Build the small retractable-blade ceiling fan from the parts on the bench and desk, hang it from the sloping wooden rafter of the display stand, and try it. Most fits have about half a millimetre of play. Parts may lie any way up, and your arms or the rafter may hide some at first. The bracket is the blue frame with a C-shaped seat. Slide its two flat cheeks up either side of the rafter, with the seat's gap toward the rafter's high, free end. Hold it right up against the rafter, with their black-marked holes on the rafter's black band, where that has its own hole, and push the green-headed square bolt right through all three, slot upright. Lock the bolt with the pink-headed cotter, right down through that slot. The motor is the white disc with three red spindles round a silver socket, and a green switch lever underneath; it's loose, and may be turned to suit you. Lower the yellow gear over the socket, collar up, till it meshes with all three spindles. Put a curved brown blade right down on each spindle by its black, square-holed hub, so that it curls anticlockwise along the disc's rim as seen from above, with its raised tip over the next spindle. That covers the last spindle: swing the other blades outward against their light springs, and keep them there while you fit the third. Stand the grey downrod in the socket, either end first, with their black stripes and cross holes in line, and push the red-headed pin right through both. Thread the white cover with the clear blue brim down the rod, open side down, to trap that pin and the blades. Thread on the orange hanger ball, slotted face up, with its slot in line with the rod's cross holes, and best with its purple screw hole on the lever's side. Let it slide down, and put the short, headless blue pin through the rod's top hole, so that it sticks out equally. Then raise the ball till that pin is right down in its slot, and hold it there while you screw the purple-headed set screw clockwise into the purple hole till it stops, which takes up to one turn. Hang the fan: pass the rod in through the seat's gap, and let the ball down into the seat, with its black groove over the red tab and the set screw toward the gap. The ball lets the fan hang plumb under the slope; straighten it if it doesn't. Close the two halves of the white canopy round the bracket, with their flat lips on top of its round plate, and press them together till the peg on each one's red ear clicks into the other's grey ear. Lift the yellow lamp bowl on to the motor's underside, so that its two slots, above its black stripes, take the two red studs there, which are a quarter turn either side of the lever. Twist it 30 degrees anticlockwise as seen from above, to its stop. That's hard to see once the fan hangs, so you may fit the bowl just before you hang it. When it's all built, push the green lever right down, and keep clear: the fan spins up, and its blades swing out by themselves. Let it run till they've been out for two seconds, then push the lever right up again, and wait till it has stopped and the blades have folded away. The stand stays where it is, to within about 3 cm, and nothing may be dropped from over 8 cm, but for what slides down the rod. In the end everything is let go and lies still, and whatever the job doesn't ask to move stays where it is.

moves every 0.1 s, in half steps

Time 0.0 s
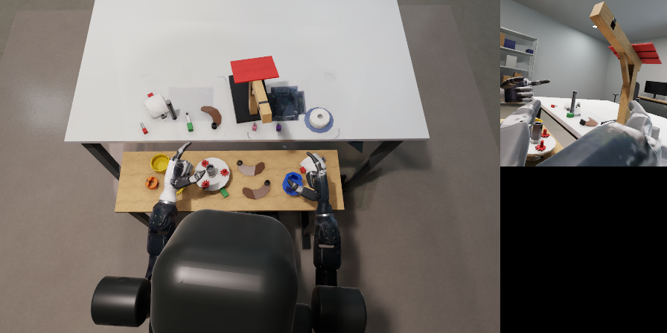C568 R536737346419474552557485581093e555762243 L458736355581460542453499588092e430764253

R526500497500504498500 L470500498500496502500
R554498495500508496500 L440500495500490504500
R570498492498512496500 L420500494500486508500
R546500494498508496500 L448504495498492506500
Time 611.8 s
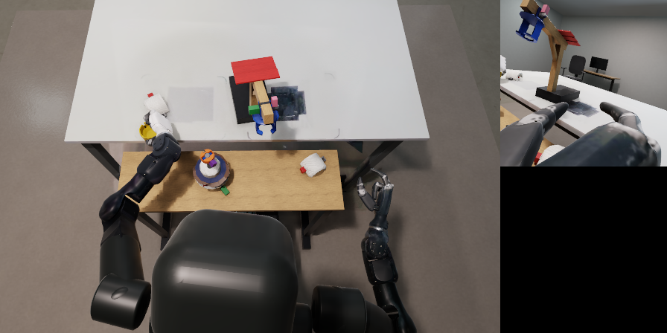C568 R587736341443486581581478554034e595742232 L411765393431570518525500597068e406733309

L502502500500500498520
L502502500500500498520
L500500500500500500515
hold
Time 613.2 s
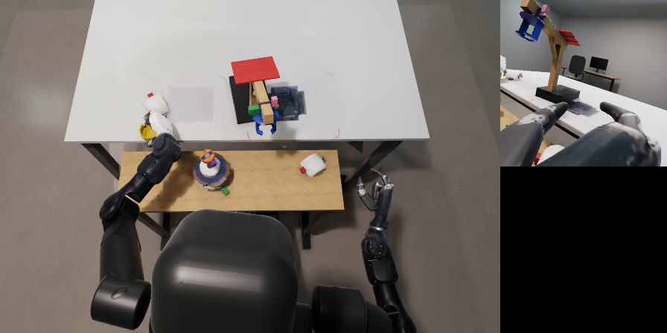C568 R587736341443486581581478554034e595742232 L411765393432571518525500597085e407733309

L522502495
L520502495
L520498497
L516498497e518514495
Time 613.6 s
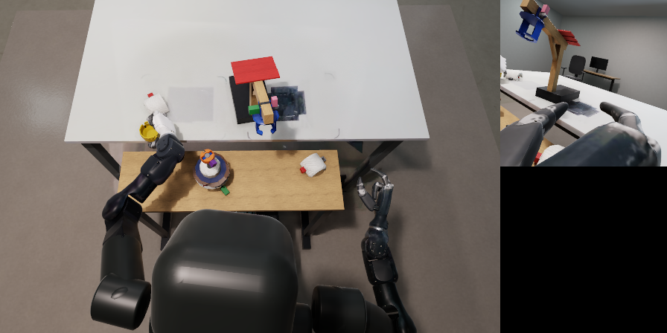C568 R587736341443486581581478554034e595742232 L414765392431570517525501597086e408734309

L518498497e520516495
L522504493
L522504493
L518502495
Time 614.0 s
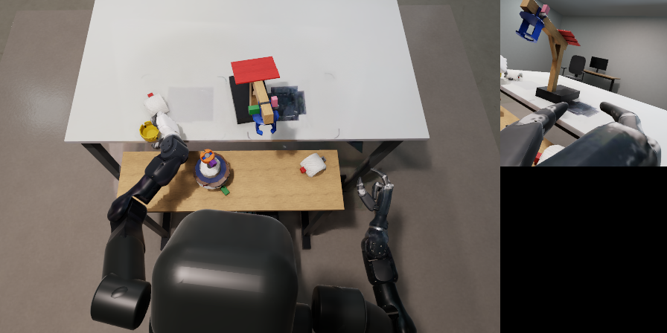C568 R587736341443486581581478554034e595742232 L417766392431571517525501597086e411736309

L512500497
L506498500
hold
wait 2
L516482495
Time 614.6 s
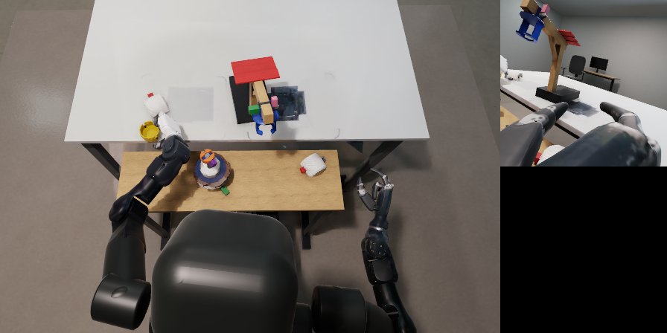C568 R587736341443486581581478554034e595742232 L418766391431571517525501597086e412736309

L530468492
L538462492509498485500
L536460492519494473500
L519474489522490467500e515532473
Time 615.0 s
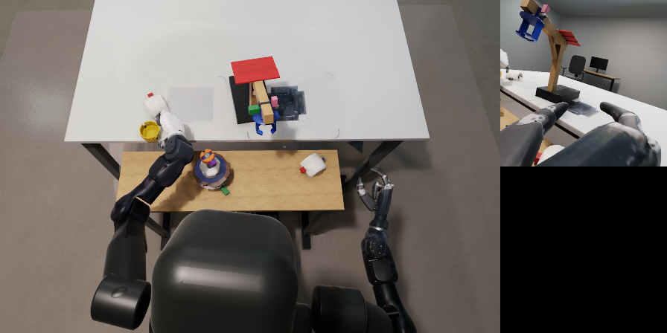C568 R587736341443486581581478554034e595742232 L424758390439576521521490597086e413737308

L507490484518488467500e518542461
L505506478516488465500
L505506478518490465500
L497504480520490465500
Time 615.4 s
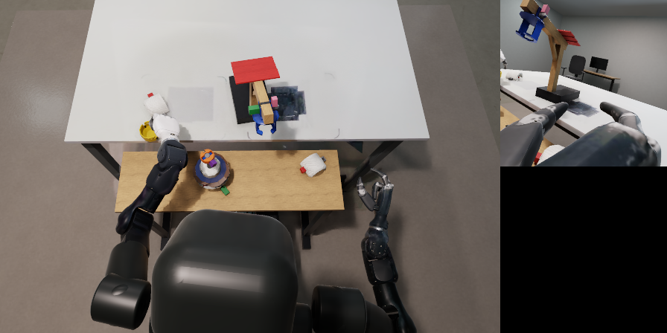C568 R587736341443486581581478554034e595742232 L424756387456585528509474596086e416744302

L493506480518488465500e531546448
L489510479518488467500e543550446
L499516476516490463500
L497518476516490465500
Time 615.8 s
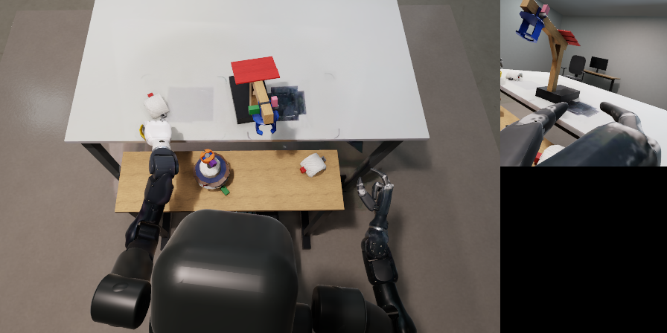C568 R587736341443486581581478554035e595742232 L423756384474589537495460592086e421751293

L489512481518488465500e539534452
L487512481518488467500e549532451
L493516478518488463500
L493518478516488465500
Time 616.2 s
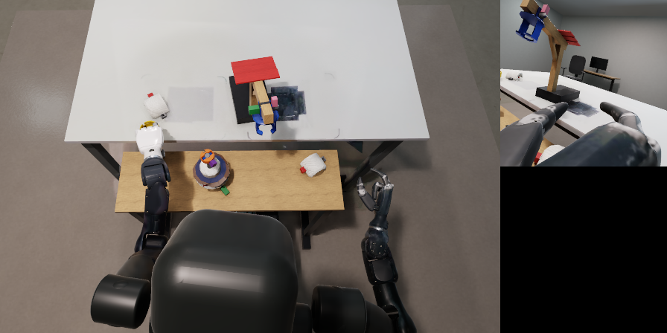C568 R587736341443486581581478554035e595742232 L421756381491587549478451584086e427756285

L485514481518486467500e550520461
L485514483518488467500e558516465
L493516482518488463500
L491516482518488465500
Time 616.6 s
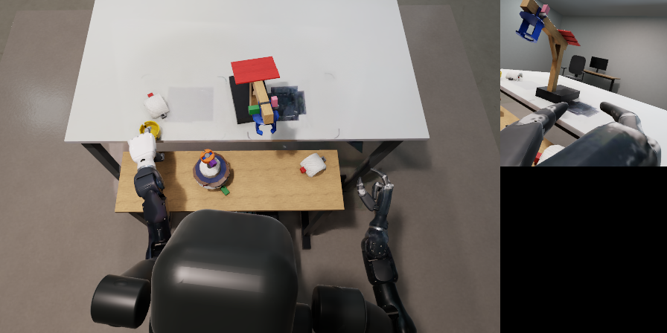C568 R587736341443486581581478554035e595742232 L418757379507580560460447575086e435759279

L485514485518488465500
L481514485516486467500e547504481
L479514485516486467500e551502485
L489514489518488465500
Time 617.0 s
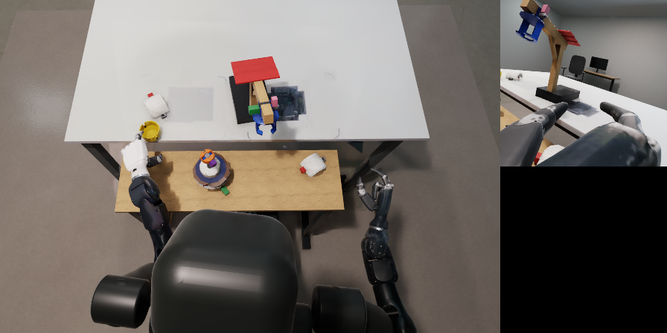C568 R587736341443486581581478554035e595742232 L414758377518567572442449563086e442760276

L489516491518488467500
L485518489518488467500
L485518491516488467500
L483518491516488467500
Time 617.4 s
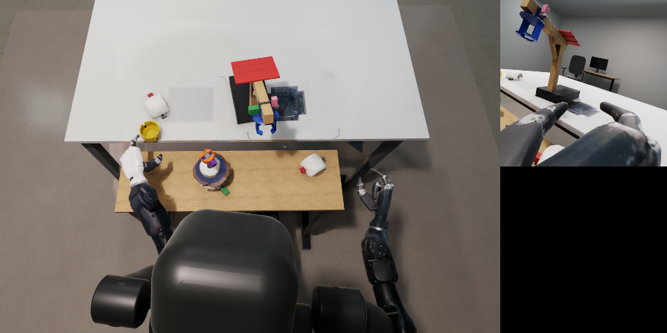C568 R587736341443486581581478554035e595742232 L411760375527551582426457551086e446760273

L486514495518488467500
L486516495518488469500
L486518497518488467500
L486516501518488467500
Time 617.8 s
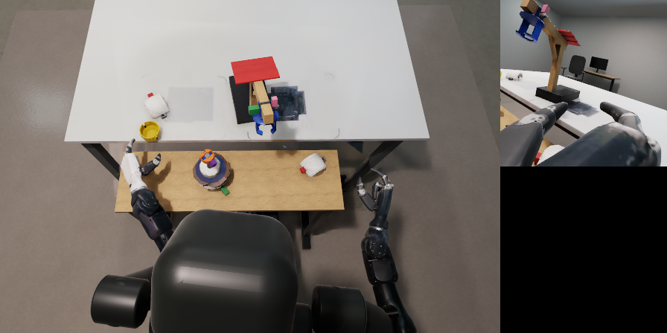C568 R587736341443486581581478554035e595742232 L408762374530533590414469540086e449760273

L486512505518488469500
L493506512518490469500e498498508
L495502518520490467500e497498510
L497506524518490469500
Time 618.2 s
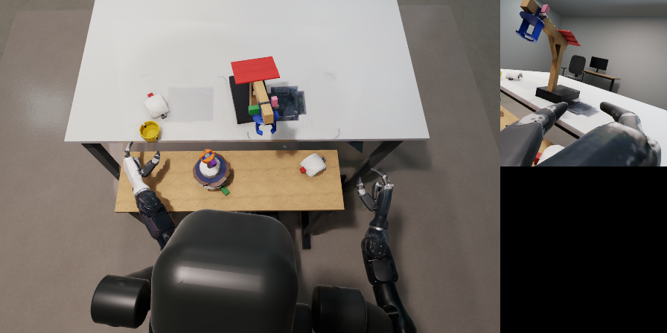C568 R587736341443486581581478554035e595742232 L406764376528513595406486530086e450759274

L495504528518490469500
L502500532513492479500
L506496530508496492500
L507492528506498496500e485498513
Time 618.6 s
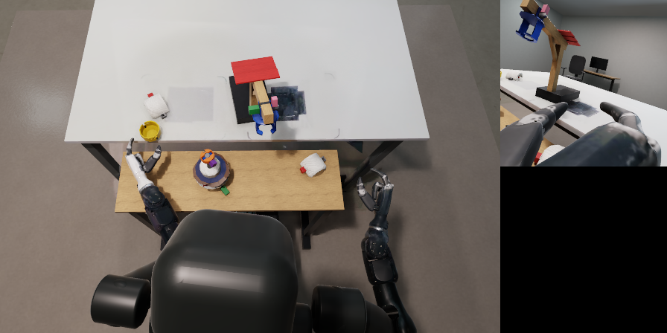C568 R587736341443486581581478554035e595742232 L406765381524502597403495524086e451758279

L503494522504498496500e480500509
L501500518
L497502516500498498500
L499498518502498496500
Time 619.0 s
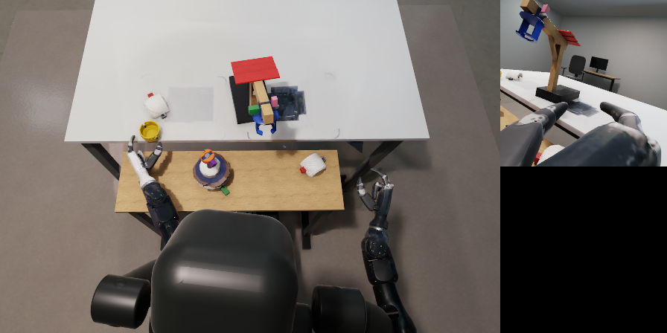C568 R587736341443486581581478554035e595742232 L407765384524502597403497524086e449758280

L503494516
L501494510
L498494504e488502501
L496494502e488502499
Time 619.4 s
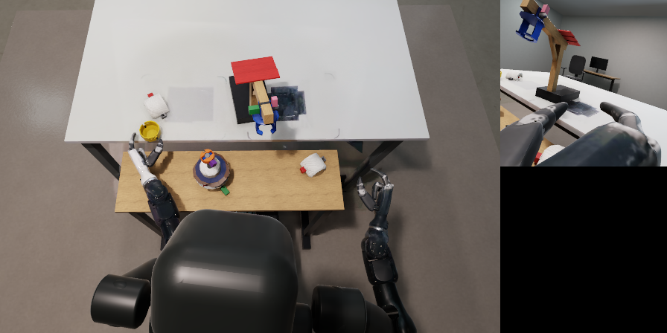C568 R587736341443486581581478554035e595742232 L408764386524500597403498524086e448757282

L496498502
L494504498
L496502498
hold
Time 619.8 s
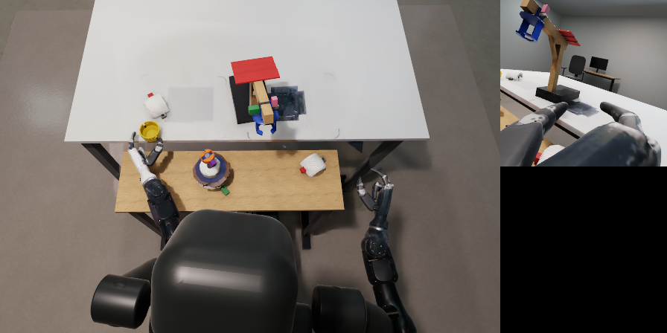C568 R587736341443486581581478554035e595742232 L408764386524500597403497524086e448757282

hold
hold
hold
hold
L502502508502502500500
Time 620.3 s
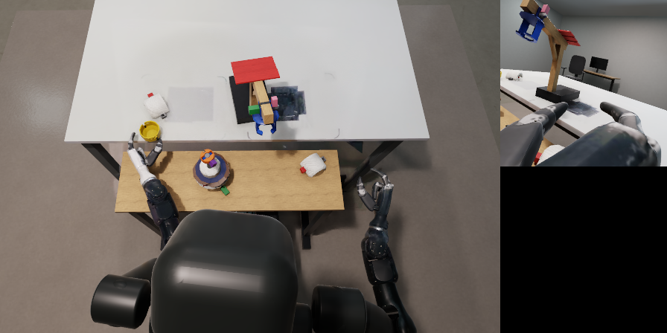C568 R587736341443486581581478554035e595742232 L407764386523500597403498523086e447757282

L503502514
L503500518
L505494520
L507490520
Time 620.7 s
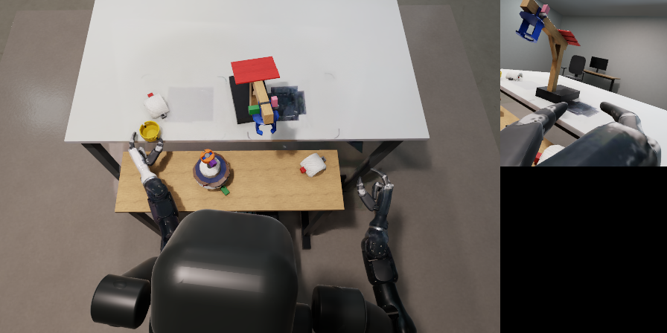C568 R587736341443486581581478554035e595742232 L407767388523501597403498523086e446757283

L507490520
L509488520e487498511
L509488520e485498511
L505492514
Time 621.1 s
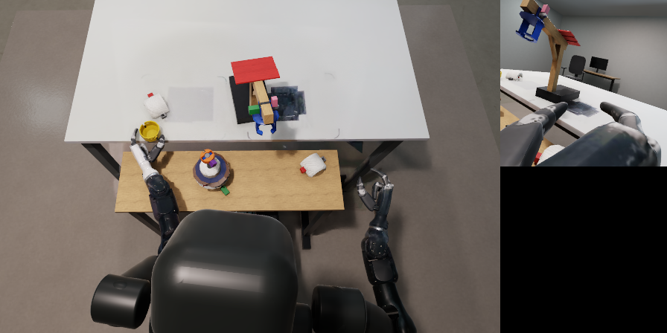C568 R587736341443486581581478554035e595742232 L408765391524500597403498524086e444756285

L500498506
L500496504
L502494504
L502494504
L502494504
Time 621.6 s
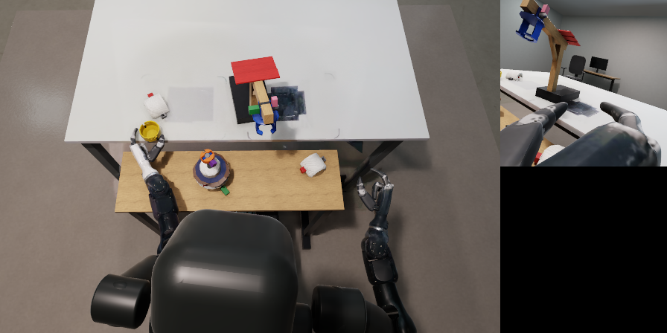C568 R587736341443486581581478554035e595742232 L408765391524500597403498524086e444756285

L502496504
hold
hold
hold
L502498500
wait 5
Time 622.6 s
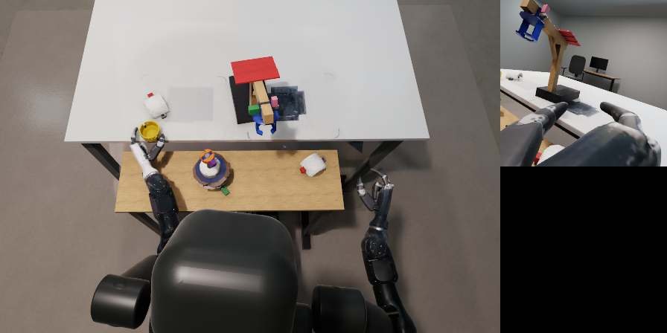C568 R587736341443486581581478554035e595742232 L409765391524500597403498524086e444756285

L500500500500502500460
L500500500500502500460
L500500500500500498460
L500500500500500498460
